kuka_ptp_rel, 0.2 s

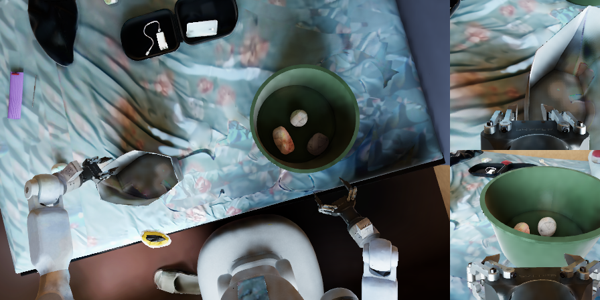R joints -114 76 72 136 19 -33 -38, 290 -335 204, 76 21 -61, 26 -97 0, 103. L joints -29 -31 77 -57 -43 9 67, 569 394 189, 15 -45 -88, -93 -37 3, 40. Camera 445 -63 1488, 5 3 -100, -27 -96 -5

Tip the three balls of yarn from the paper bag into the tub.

L: PTP_REL {A1 -4.00, A2 2.42, A3 -0.12, A4 -0.61, A5 1.69, A6 0.85, A7 4.15}
